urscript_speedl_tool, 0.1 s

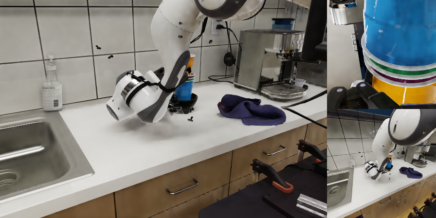R 74 207 1008, 71 -29 64, -68 -1 74, 75. Camera 385, 0 35 94, 100 0 0

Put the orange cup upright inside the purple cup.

speedl(in_tool([-0.008, 0.000, -0.029, -0.02, -0.01, -0.01]), a=5)
rq_move(0)
